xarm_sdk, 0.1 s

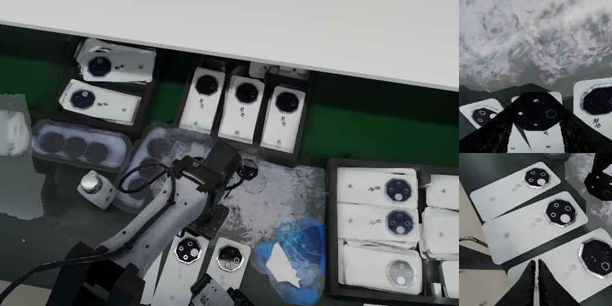R 145 55 65, 42 60 -68, 82 -57 0, 6. L 289 96 60, -4 7 -100, -35 -93 -5, 47. Camera 102 3 951, 36 5 -93, 15 -99 0
right.set_servo_cartesian([145.1, 55.0, 64.6, 179.6, -47.2, 55.2])
right.set_gripper_position(54)
left.set_servo_cartesian([289.3, 96.2, 60.3, -177.0, 3.7, -20.5])
left.set_gripper_position(425)

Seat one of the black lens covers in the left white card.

right.set_servo_cartesian([145.1, 55.0, 64.6, 179.6, -47.1, 55.3])
right.set_gripper_position(46)
left.set_servo_cartesian([284.4, 122.9, 78.5, -178.8, -0.1, -14.3])
left.set_gripper_position(323)
